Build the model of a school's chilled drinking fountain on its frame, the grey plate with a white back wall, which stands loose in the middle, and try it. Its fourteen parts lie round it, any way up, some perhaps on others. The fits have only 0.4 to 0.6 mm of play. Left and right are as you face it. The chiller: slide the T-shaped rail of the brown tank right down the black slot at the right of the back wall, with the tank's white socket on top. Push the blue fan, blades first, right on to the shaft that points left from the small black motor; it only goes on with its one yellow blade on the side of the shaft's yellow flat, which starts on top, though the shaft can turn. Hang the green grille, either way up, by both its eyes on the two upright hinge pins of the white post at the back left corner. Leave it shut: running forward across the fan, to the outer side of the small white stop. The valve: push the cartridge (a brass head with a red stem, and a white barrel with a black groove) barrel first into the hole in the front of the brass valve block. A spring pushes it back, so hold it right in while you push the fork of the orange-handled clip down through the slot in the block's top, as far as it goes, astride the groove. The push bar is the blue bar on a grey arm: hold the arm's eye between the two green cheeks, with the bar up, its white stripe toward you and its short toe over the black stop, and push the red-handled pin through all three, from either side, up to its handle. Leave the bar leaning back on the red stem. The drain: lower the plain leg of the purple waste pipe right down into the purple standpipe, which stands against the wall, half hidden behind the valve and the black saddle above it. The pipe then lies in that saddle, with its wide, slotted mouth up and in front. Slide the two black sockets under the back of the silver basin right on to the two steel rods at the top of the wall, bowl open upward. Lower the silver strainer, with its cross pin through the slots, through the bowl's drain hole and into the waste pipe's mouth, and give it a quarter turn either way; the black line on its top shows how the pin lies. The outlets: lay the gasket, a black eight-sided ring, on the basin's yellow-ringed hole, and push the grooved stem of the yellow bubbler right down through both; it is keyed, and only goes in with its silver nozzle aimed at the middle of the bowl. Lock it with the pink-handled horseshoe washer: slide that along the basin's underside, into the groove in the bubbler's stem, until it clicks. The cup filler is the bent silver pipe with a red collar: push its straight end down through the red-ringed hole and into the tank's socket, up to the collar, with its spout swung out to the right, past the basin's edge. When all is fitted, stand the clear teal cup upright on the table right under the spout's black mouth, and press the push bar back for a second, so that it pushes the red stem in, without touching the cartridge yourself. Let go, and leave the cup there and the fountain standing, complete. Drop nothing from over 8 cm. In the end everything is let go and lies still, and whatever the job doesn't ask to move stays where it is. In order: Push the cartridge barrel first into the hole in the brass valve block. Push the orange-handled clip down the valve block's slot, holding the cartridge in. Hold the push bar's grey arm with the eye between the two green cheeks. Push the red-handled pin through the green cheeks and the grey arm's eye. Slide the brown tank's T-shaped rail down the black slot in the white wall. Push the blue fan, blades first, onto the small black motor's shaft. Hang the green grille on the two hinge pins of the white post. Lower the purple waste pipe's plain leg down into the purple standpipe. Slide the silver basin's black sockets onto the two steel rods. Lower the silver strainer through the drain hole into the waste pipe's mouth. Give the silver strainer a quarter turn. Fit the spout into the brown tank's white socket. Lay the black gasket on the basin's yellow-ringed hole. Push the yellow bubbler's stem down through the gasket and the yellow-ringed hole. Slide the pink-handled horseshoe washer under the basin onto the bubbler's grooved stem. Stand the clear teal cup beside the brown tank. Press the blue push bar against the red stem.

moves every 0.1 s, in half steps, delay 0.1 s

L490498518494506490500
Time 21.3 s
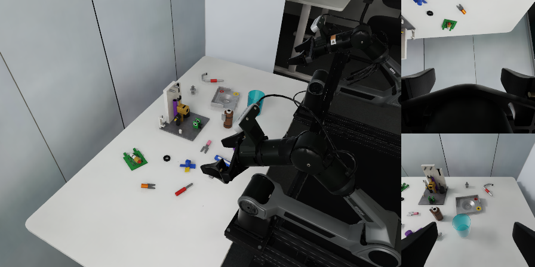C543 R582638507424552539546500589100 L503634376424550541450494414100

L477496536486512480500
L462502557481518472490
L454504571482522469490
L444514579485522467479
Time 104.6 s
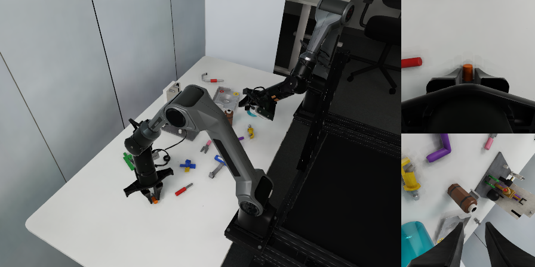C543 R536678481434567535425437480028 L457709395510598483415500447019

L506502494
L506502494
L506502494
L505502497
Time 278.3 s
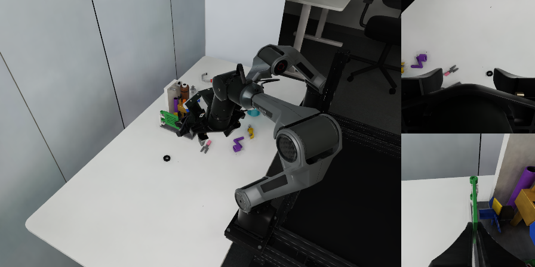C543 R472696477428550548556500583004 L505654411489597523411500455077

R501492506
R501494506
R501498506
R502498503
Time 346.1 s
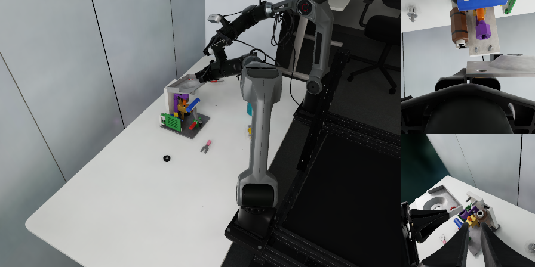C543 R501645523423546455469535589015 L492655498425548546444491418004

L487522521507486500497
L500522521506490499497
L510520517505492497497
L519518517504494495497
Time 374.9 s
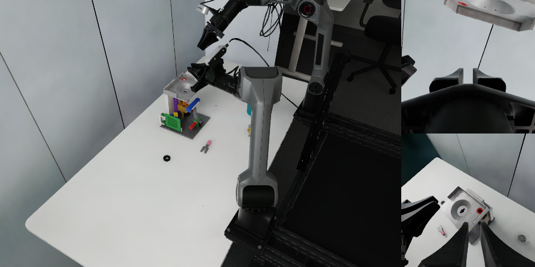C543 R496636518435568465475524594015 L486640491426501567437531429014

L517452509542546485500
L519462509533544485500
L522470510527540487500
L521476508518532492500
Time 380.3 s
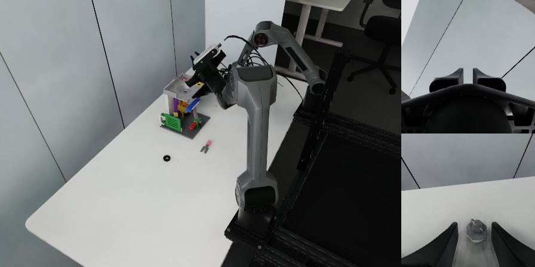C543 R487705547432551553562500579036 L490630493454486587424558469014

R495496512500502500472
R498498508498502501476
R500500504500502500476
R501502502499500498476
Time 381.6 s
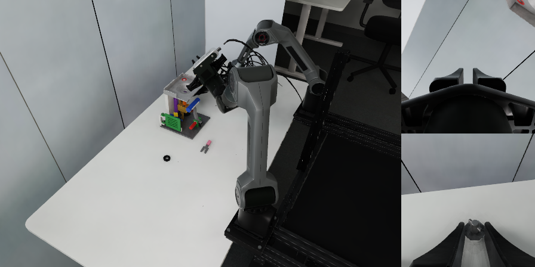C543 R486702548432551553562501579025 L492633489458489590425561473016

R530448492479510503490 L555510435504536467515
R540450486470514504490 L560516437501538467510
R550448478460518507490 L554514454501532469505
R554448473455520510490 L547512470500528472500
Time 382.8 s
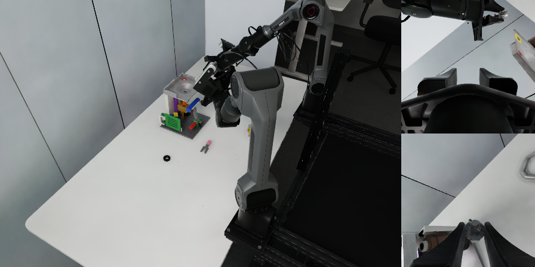C543 R503673534433567531573555540025 L506638477485497599442581493034

R540452410420520514490 L498498504
R535452405419520512490
R528452405422516509490
R521452405422512506490
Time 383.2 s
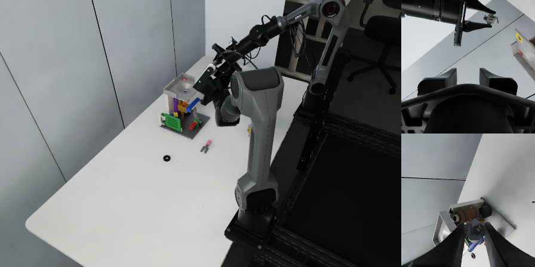C543 R509661519427568508569573500025 L506638478485498599442581493034

R512448402420510505490
R504440400417508505490
R494436402419504504490
R486436404421500500490
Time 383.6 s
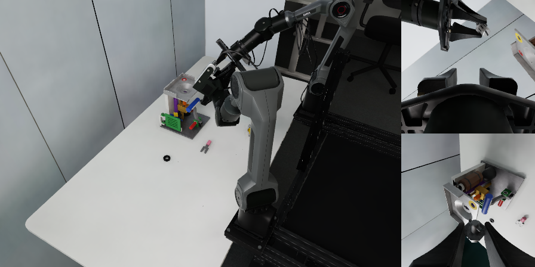C543 R510654505426566487566569469025 L506638478485498599442581493034

R483444415432496498490
R482452422438494497490
R486470436451494496490
R489482449462494494490
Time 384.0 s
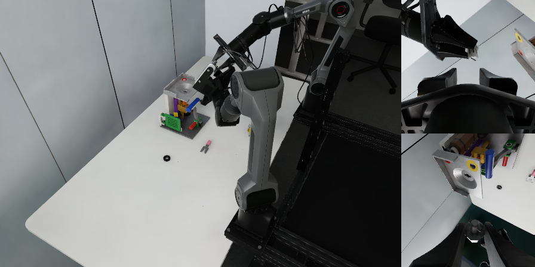C543 R507643493425555463565552444025 L506638478485498599442581493034

R493490465476494495490
R498496476485496497490
R500500484490496499490
R501502486492498498490
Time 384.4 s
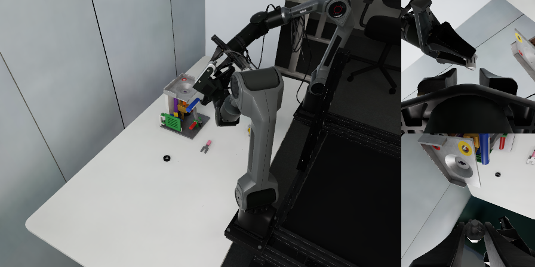C543 R506641489426551457566545440025 L506638478485498599442581493034

R501504486494496497490
R501504486495496496490
R500502488
R500500493
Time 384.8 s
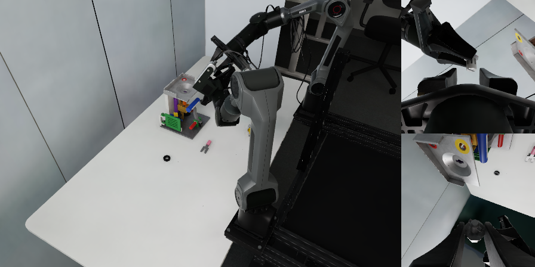C543 R506641488426551455567544440025 L506638478485498599442581493034

hold
hold
hold
hold
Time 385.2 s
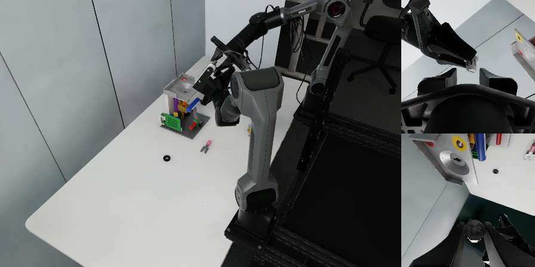C543 R506641487427551454567542439025 L506638478485498599442581493034

L496500514
L491500524
L489500529
L493502520
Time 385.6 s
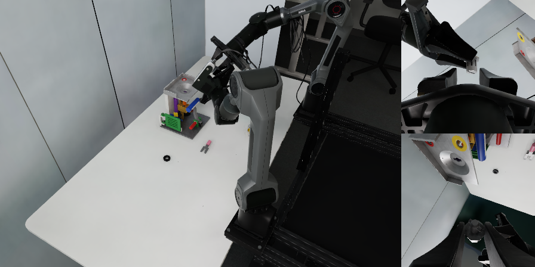C543 R506641487427551454567542439025 L505638480485497599442581494034

L497502515
L499502514
L498502517
L499502514
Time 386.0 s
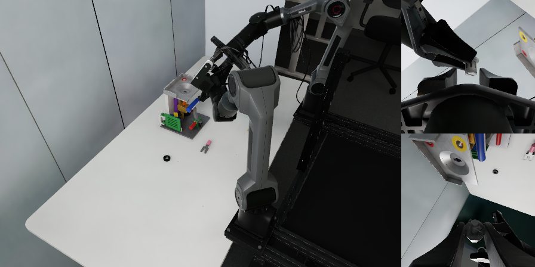C543 R506641487427551454567543440025 L504638483485497599442581493034

L499502514
L497502515
L501502513
L502502508
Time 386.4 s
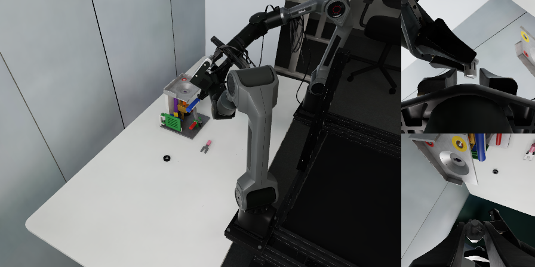C543 R506641487427551454567543440025 L503638485485497599442581493034

L504502502
L504502502499502498467
L504502502499502498467
L503500501500500500481
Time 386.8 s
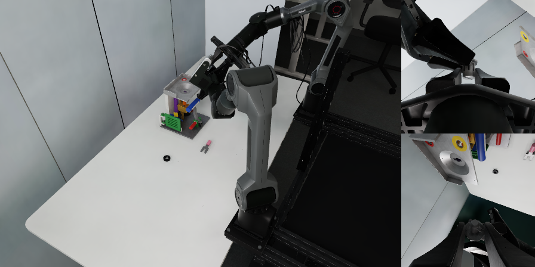C543 R506641487427551454567543440025 L503638486485498599442581493020

L505498501500500500484
L505498501500502500484
L505498501500502500484
L505498501
L504498500
L504498500
L504498500
L503498501
hold
L503498501
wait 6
R500500500500500500514
R500500500500500500513
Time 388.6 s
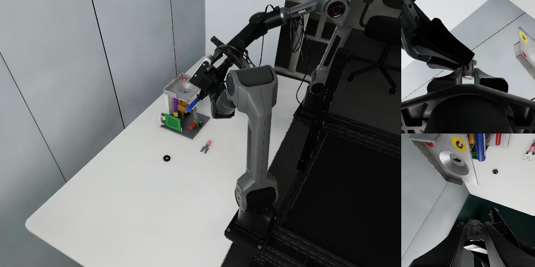C543 R506641487427551454567542439026 L503638486484498599443582492017

R500500500500500500510
L492498498
L486498496
L486498496
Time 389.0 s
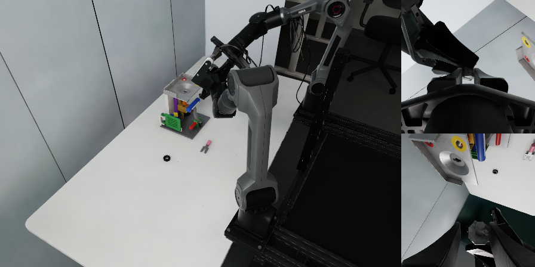C543 R506641487427551454567542439037 L505638486487499599443582493017

L488500495
L492500498
L495500499
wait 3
R511492507 L484504512491496512490
R525482515 L467508524481492523490
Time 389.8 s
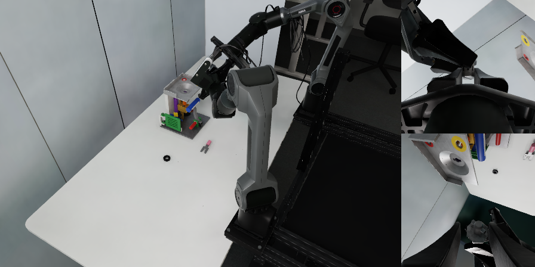C543 R506641487427551454568542439037 L504638486486499599442581493017

R542472524 L453512534470488532490
R555466535 L445516537462486534490
R563500537521496492500 L436518533457484534490
R565536548539498487500 L441518530455486533490
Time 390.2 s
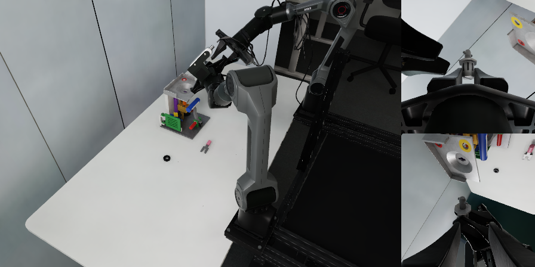C543 R511636491426550455567545440037 L497638492480509598429567479017

R558564556558496485500 L451516524455492531490
R553576564570494485500 L457516521453496527490
R543566570578492491500 L463516517452500526490
R537556571580488495500 L468518512452502526490
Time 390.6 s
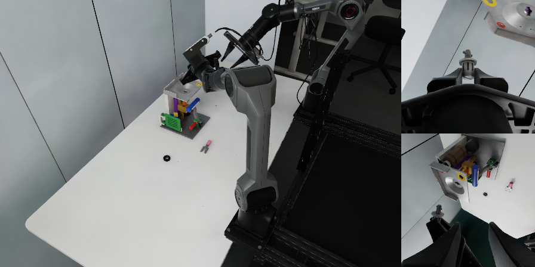C543 R520644499433567469573554458037 L489638496473526593419546463017

R528540567582482498500 L475520508453506523490
R521530567582480501500 L480524505455510522490
R511518563581476504500 L485530502453514518490
R506508557580474506500 L488534500453516518490
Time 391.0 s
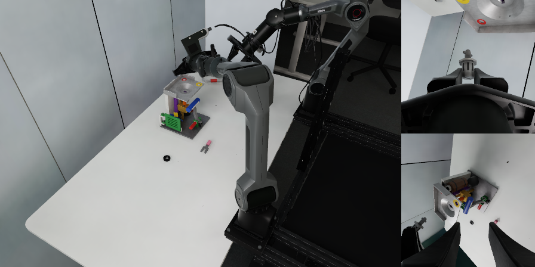C543 R525651509436576493576564492037 L485638498471543585412524458017

R496500549578470510500 L492544498454520516490
R491496540577468513500 L495554496456522512490
R483492526575462514500 L496568498459524510490
R478490513572460516500 L498576501464522505490
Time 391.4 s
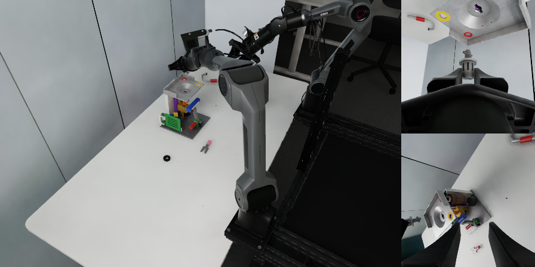C543 R525653516432572513572562531037 L482643498475560576406505465017

R473492493567454519500 L499574503472516500490
R470494476563450521500 L501566502480510498490
R470502457556448521500 L500550500489504497490
R474508443549446520500 L499538498494502497490
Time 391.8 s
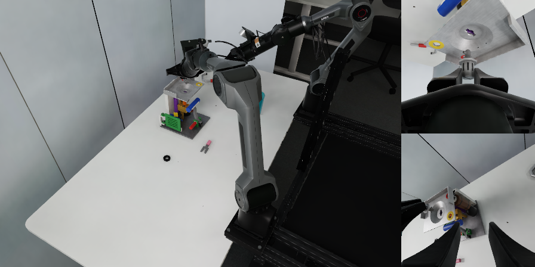C543 R521653515422560518554550567037 L482654498480569569403498474017

R481516435539450519500 L496532498
R487520426529452518500 L495530499
R494518434520460514500 L496526498
R498516445513468511500 L499522498
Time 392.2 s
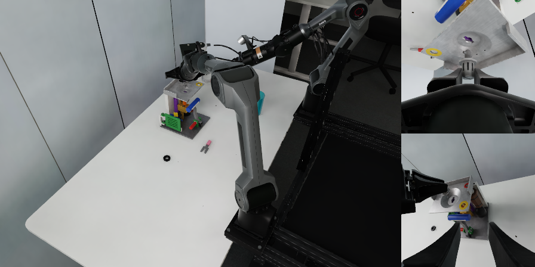C543 R518655507414551509532539586037 L481656498481570569403498475017

R500508465508480507500 L503516498
R500504479505488504500 L503514498
R500502488504494502500 L503514498
R500502493 L503514498
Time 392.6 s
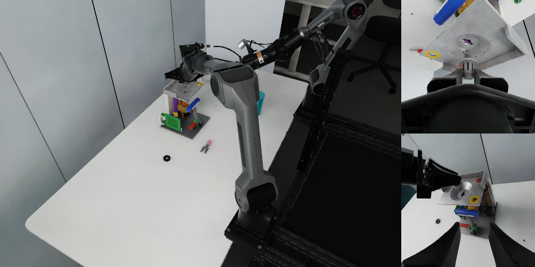C543 R517657501412547501520535591037 L481658497481570568403497475017

R500502493 L502512499
R501502495 L503508501
R501502495
hold
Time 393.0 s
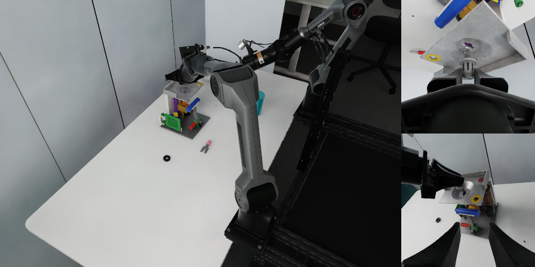C543 R518657500412547500518534592037 L481659497481571568403498475017

hold
hold
hold
L499500498
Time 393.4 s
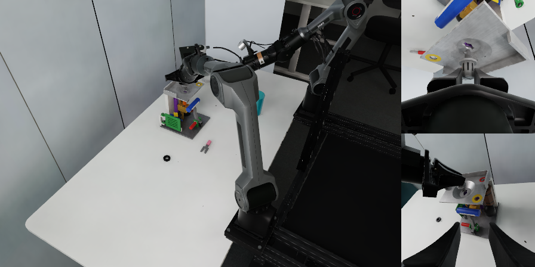C543 R518657500412547499517534592037 L481659497481571568403499474017

L499502498499498503490
L500506500
L500510500
L500508500
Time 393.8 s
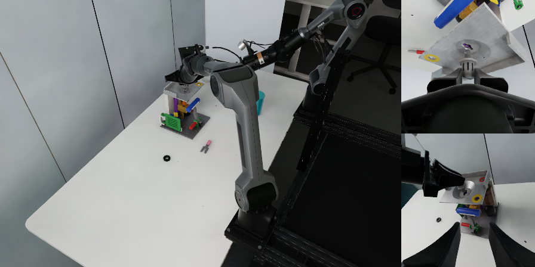C543 R518657500412547500518534592037 L480660497480571568404499473017

L503506501
L503502501
hold
L504502500
L504504500
L503506501
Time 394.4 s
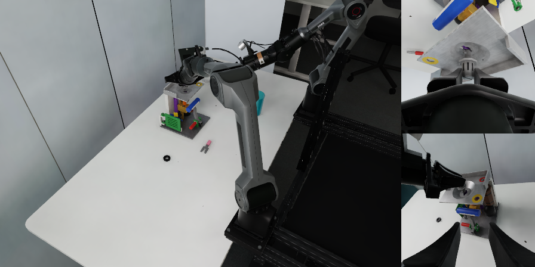C543 R518657500412547500518534592037 L480661497480571567404499472017

L503506501
L501508502
L501512502
L501508502
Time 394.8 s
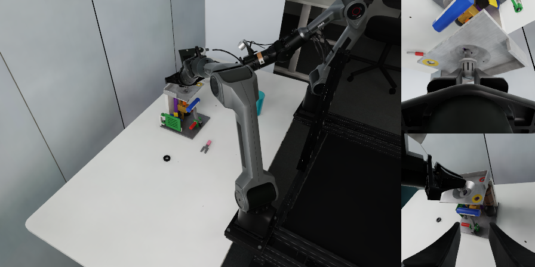C543 R518657500412547500518534592037 L480662497480571567404499472017

L502506499
L502504499
hold
hold
